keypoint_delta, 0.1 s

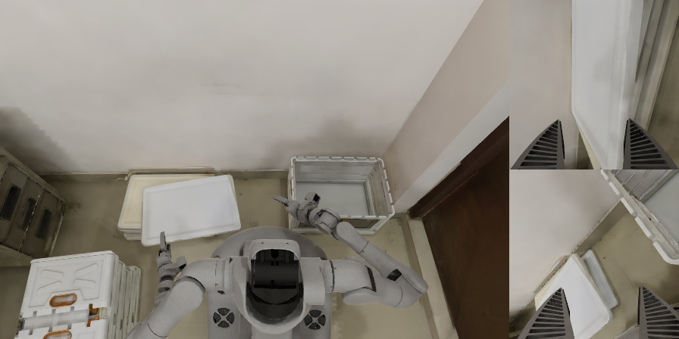R 106 1307 591, -45 72 53, 65 67 -35, 99. L -482 1492 476, -27 39 88, 11 92 -38, 87. Camera 1725, -1 86 51, 100 2 0

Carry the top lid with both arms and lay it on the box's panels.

R489504504497495502498503495 L498510501498500502500489501
